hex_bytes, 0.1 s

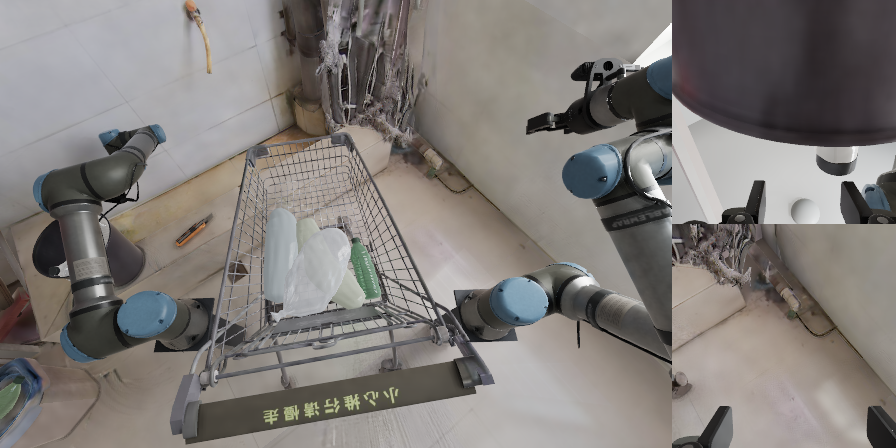R 508 587 536, 0 87 49, 100 0 0, 87. L -898 876 513, -13 -47 -87, 99 0 -15, 53. Camera 1429, -2 90 44, 100 2 0

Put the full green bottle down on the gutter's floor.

8008008008008008000097CF7FB814800800800665
